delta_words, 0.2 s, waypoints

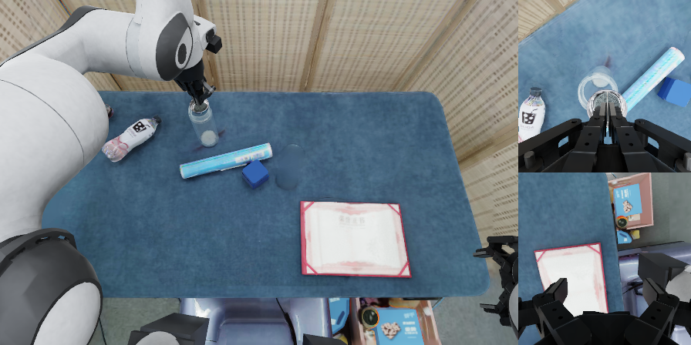R 434 566 -4, 0 100 -2, -15 -2 -99, 85. L -153 613 437, 1 100 0, 86 -1 -52, 3. Camera 866, 1 94 35, 100 -1 0

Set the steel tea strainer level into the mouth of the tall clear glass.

R tipaway 0 L left 8 down 3 away 14 cw 1 tipleft 1 close 3
